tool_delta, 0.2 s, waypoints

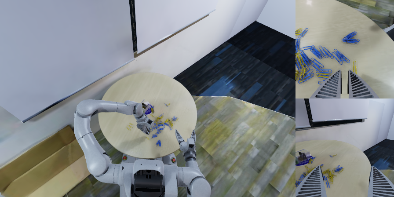R 276 1152 495, 3 34 94, 100 1 -4, 119. L 7 1266 530, 26 96 -13, -51 2 -86, 16. Camera 1317, 0 83 56, 100 0 0

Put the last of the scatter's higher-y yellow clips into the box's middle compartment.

L504515507502500502501
